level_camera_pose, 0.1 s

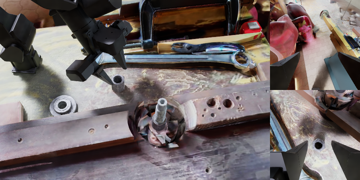R -41 552 395, 48 82 -32, -55 0 -83, 52. L 98 344 895, 76 65 -6, -8 0 -100, 86. Camera 614, 1 85 53, 100 -1 0
R490638349548582468445500417052 L525586474576565494492500400086

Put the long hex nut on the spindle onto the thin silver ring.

R490641349550582471450500414046
